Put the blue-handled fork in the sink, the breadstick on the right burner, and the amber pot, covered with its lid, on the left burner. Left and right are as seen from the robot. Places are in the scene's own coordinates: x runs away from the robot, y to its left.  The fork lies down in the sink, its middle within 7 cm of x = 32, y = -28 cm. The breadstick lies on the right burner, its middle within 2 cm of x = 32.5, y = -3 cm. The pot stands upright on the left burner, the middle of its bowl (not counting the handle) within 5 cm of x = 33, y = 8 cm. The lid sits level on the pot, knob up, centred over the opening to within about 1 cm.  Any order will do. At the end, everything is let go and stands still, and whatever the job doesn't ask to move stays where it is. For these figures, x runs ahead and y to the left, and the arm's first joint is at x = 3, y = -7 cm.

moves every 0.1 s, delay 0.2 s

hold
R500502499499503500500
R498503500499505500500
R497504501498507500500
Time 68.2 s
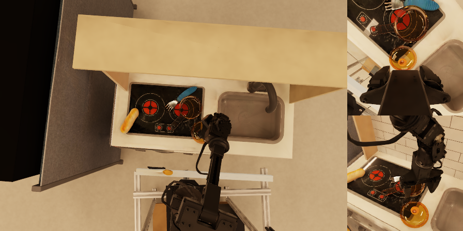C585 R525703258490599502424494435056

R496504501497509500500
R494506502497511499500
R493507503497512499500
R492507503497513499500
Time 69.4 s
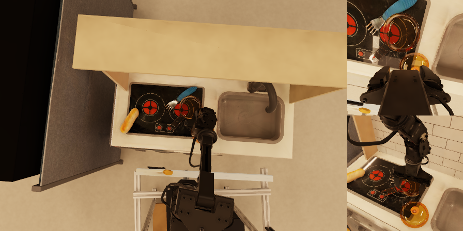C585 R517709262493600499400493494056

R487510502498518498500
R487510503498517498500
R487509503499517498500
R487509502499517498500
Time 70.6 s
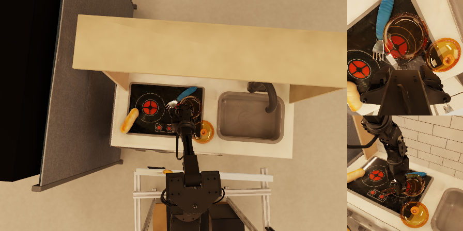C585 R505717265498600499421499561056

R496504500500505499500
R498504499
R499503499
R500503500
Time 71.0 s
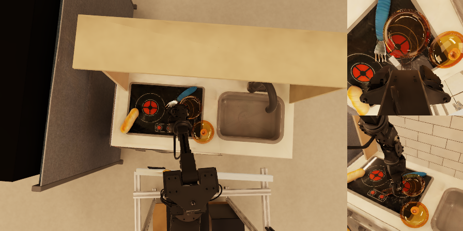C585 R504718266498600499425499566056

R500502500
R500502499
hold
hold
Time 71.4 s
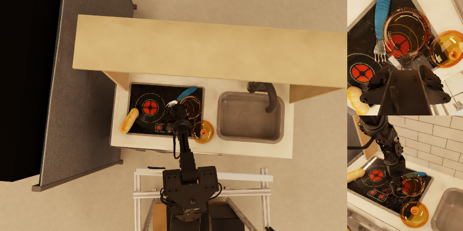C585 R504718266499600499425500567056

R500508500500501500490
R500516500500501500490
R500518498499500500494
R500516498
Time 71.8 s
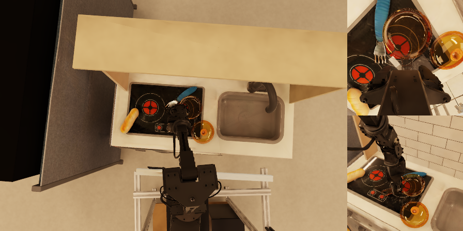C585 R504721266499600500426499567047

R500512498
R500508499
R500504500499500500463
R500501500500500500463
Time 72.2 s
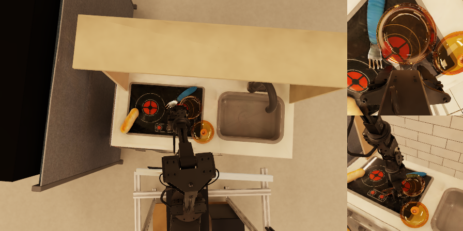C585 R504726266499600499426500567047

R500500500500500500477
R499500499500500500490
R499500500500500500490
R500500500500500500490
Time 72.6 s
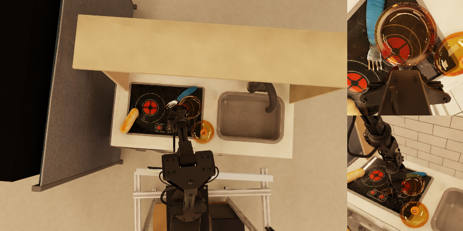C585 R504726266499600499426500567021

R500494500
R500489499
R500479500
R500469501
R500478502
R500490503
R500497500
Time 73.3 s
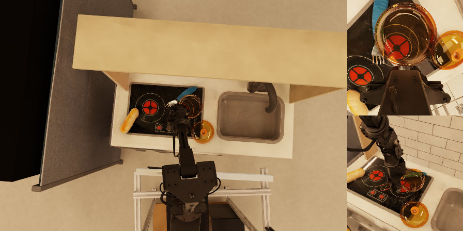C585 R503718266499600500426499567021

R500497500
R500498499
R501498500
R500498500
hold
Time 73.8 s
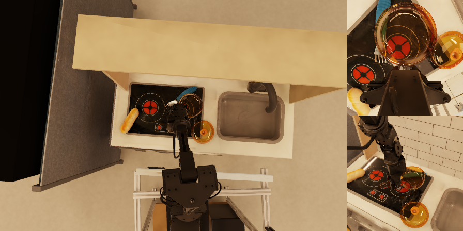C585 R503718267499600500426499567021

hold
hold
hold
R491500499500493500490
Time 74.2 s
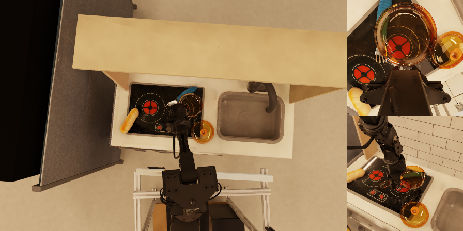C585 R503718267499600500426499567021

R483502499500485500490
R476502498500480500490
R475503497499479500490
R475504498499479500490
R475504498500480500490
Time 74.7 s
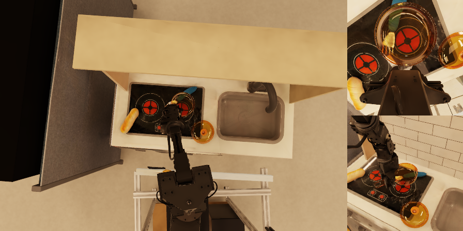C585 R496717266499600500413499550021

R475505497499480500490
R475505497499480500490
R476506498499480500490
R478507497499482500490
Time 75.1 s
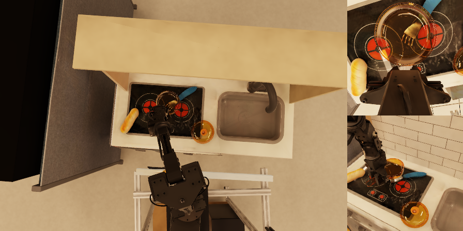C585 R487718266499600501403499525021

R485507497499488500490
R490509497499490500490
R492511499500490500490
R493511499500491500490
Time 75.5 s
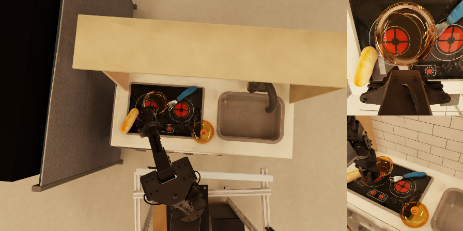C585 R481719265499600500400499508021

R493510499499493500490
R495508500499495500490
R497508501500497500490
R498509501
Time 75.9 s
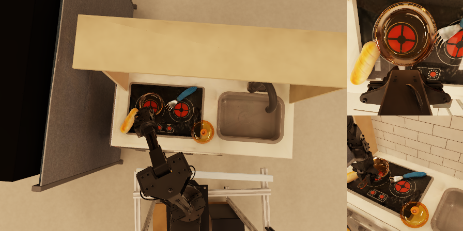C585 R479722264500600498400500498021

R497510501
R498508501
R498505501500499500518
R499503500500500500518
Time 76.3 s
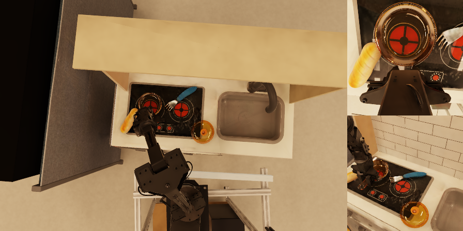C585 R478725264500600498400500496021

R499503500500500500513
R499503500
R500503501
hold
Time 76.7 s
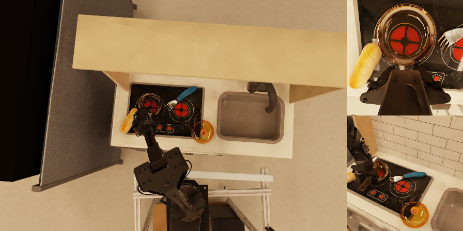C585 R478725264500600498400500496037

hold
hold
hold
hold
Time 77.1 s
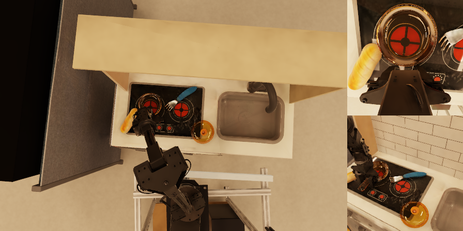C585 R478726264500600498400500496037

hold
R499486500500504500500
R497473500500509500500
R488471501501514501506
R480475503502515501506
R474484501501515501507
R471490501501515500500
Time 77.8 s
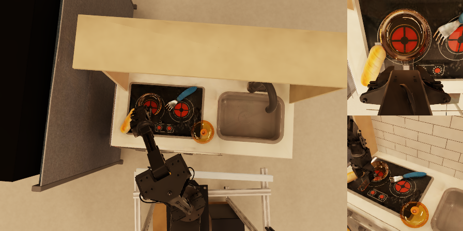C585 R474718265500600498401500515042

R481494499501508500500
R483498498500505500500
R484500498499509500500
R483500499500509500500
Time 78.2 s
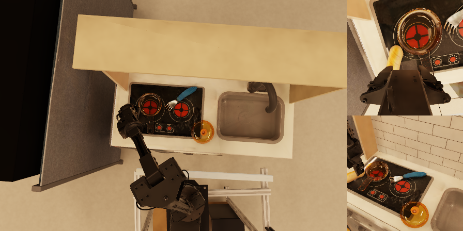C585 R466715266498600500405498531046

R489500497499505499500
R492503498499504499507
R494505498499505499507
R494506498499505499500
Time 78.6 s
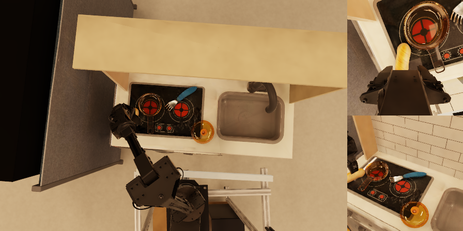C585 R461715266498600501408498540048

R494505498500505500500
R494505498500505500500
R494505498499505499500
R496504499499503499500
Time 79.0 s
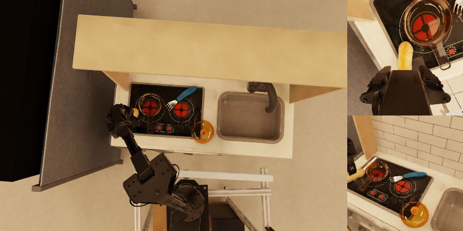C585 R460717266499600499412499547052

R498502499
hold
hold
hold
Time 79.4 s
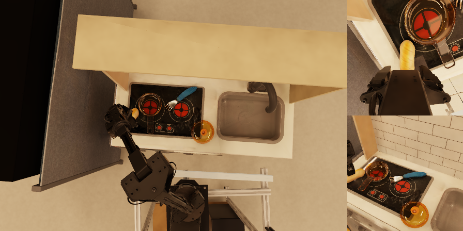C585 R458718266499600499413500550052

hold
R500511500
R500520500
R501522499
R501518498
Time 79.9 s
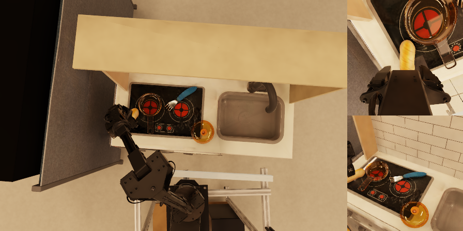C585 R458721265500600499414500550052

R500512499
R500508500
R500504500500500501464
R500501500500500501464
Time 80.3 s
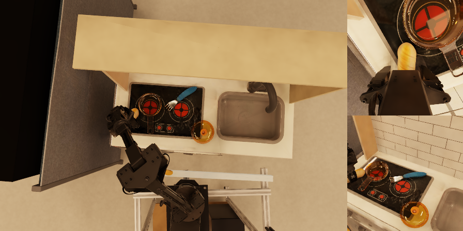C585 R459726265500600498413501550052

R500500500501500500477
R500500500500500500493
R500500500500500500493
R501500499500500500493
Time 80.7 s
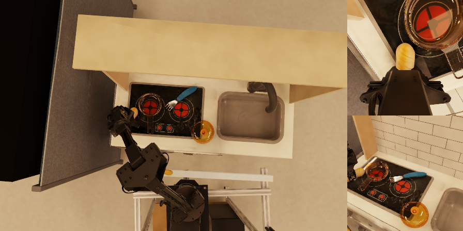C585 R458727265500600499414500550024

R500495499
R500489500
R499478501
R498469502
R498477502
R499489501
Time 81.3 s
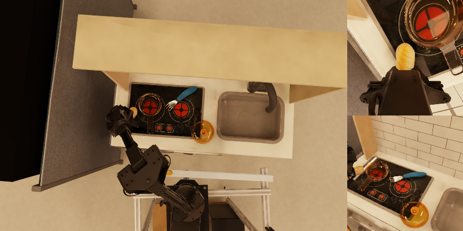C585 R458723266500600499414500550024

R500496500
R500497500
R499497500
R500497500
R500497501
hold
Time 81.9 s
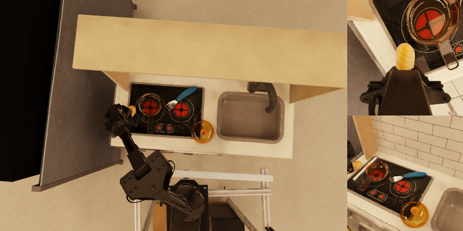C585 R458719266498600500414499550024

hold
hold
R510496498500505500490
R520492495500510500490
R527493495500512500504
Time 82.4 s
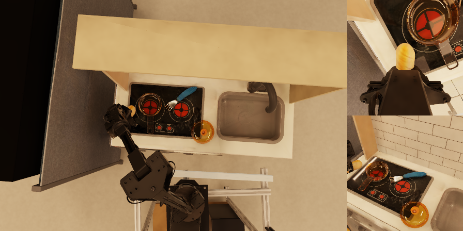C585 R458718266498600500414498552024

R530497497500512500500
R532500499500513500490
R532500499500514500490
R532499502501514501504
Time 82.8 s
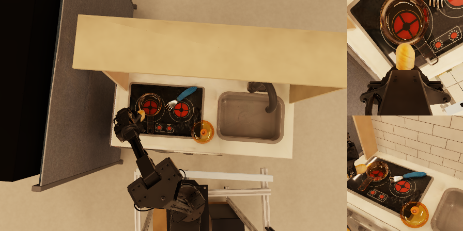C585 R468716262500600498423501563024

R532499503501513501500
R532500505500514500490
R532500506500514500490
R531500508501513500504
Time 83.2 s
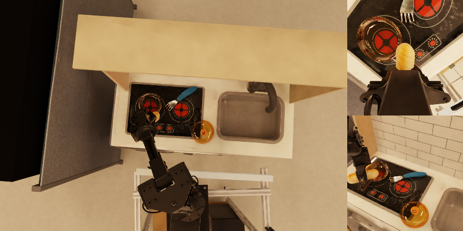C585 R480716262500600498434501575024

R532500509501513500500
R531501511501513500490
R531502512500513500490
R531503513500512500504
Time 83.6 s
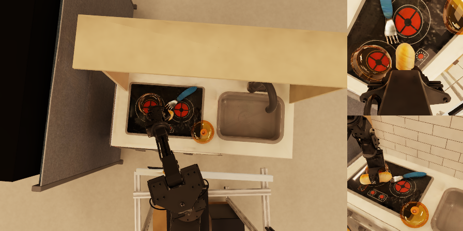C585 R491716265499600499447500585024

R531506513500512500500
R529509513500511500490
R525512511499510500490
R519511507500507500504
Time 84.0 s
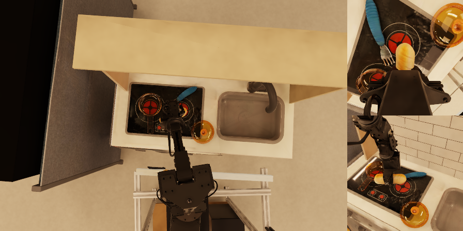C585 R500717269499600500460500592024

R513513504500506500500
R509514503499506501490
R507514502499505501490
R506512502500504500504
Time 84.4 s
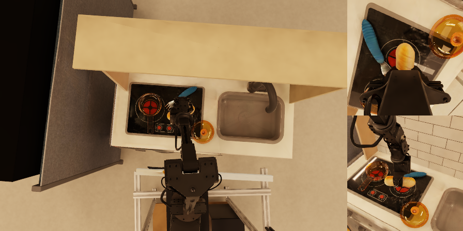C585 R506721272499600499468501595024

R505511502500504500500
R503508501500503500490
R503508501
R503509502500502500504
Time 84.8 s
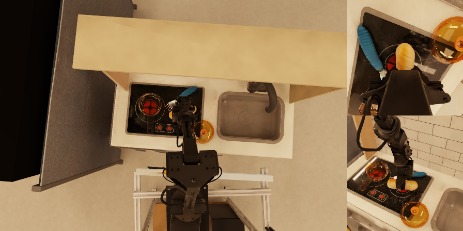C585 R508724272500600499471500596024

R503510502
R503508501499501501490
R503505500499501501522
R502503500500502500523
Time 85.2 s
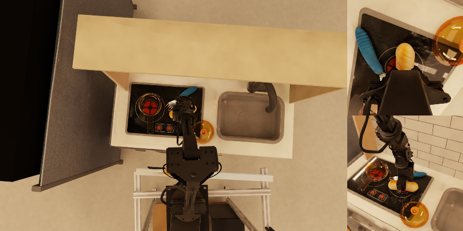C585 R508726273500600499472500596024

R502502501500501500515
R501503500
R501503499
R501502500
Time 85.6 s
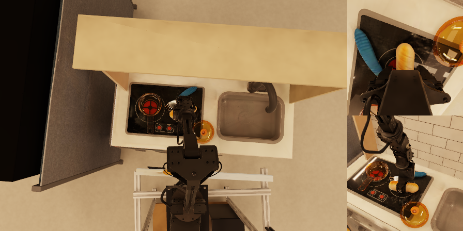C585 R508726273499600499473500596045

hold
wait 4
R500485501500496500500
R500469503500493500500
R501466513501490500500
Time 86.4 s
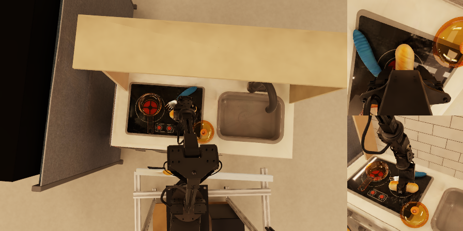C585 R508726273499600499472501596045

R502469522503488500500
R503481524502488500500
R503490525501489500500
R502496516501494500500
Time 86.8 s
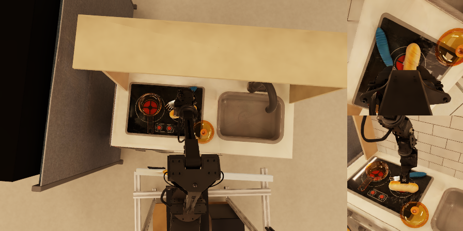C585 R509716280499600500458499591045

R502502512500495499500
R503504511499494499500
R502505512499493500500
R502503507498496500500
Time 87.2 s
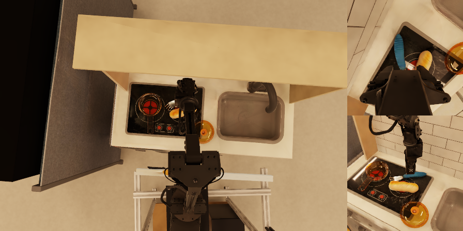C585 R509714287499600502451497587045

R501505503498497500500
R501507502499496499500
R501508502500496499500
R501507502500496500500
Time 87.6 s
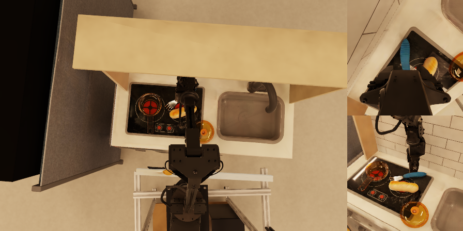C585 R509716289499600501446499584045

R501507502499496500500
R501507503499496500500
R501505502
R501502500
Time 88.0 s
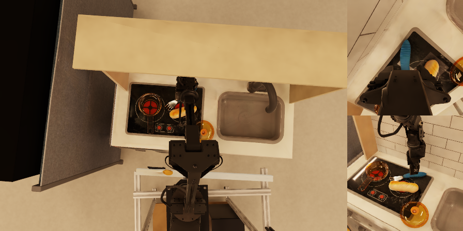C585 R510719289499600499442500582045

hold
hold
hold
R500509500
R500517500
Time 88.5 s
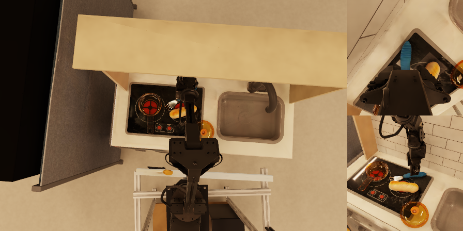C585 R510720290499600498441500581045

R500519499
R500517499
R500512499
R500508499
